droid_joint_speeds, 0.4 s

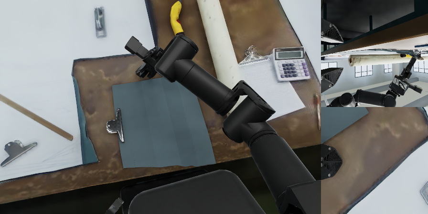R joints -55 -6 50 -67 -23 67 20, 590 38 17, 31 39 -87, 77 -64 0, 0. L joints 63 32 5 -102 77 23 -64, 82 189 19, 66 -75 -2, -1 -4 100, 50. Camera 153 23 859, 29 -5 -95, -17 -98 0

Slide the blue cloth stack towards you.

[0.00, 0.00, 0.01, 0.01, 0.00, -0.01, 0.00, 1.00, -0.10, 0.00, -0.08, 0.14, -0.02, 0.03, -0.07, 0.54]
